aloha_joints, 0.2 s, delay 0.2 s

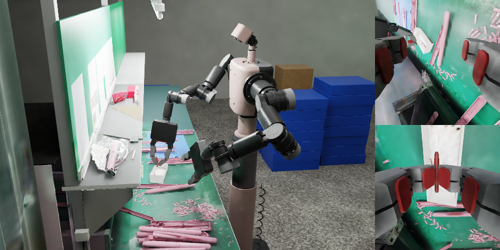R joints -49 114 -148 49 17 -79 -18, 497 -99 73, 19 11 -97, -95 26 -16, 9. L joints -80 -14 121 -105 52 -39 5, 356 239 201, 20 -75 -64, -16 62 -77, 106. Camera 533 1834 1027, -10 -93 -34, -99 11 0
[-1.401, -0.246, 2.113, -1.827, 0.908, -0.684, 0.086, 1.00, -0.848, 1.992, -2.582, 0.854, 0.301, -1.379, -0.315, 0.09]

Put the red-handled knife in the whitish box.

[-1.401, -0.246, 2.113, -1.827, 0.908, -0.684, 0.086, 1.00, -0.854, 2.003, -2.581, 0.797, 0.296, -1.330, -0.327, 0.09]
